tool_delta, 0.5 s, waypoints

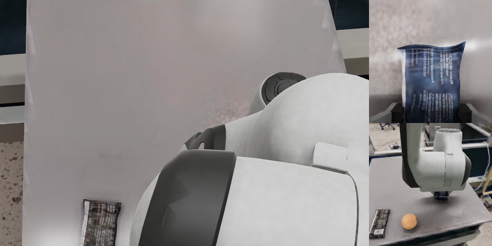R 130 876 306, 1 100 0, 100 -1 -6, 49. Camera 908, 0 91 41, 100 0 0

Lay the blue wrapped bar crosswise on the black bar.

R492498488501499496498
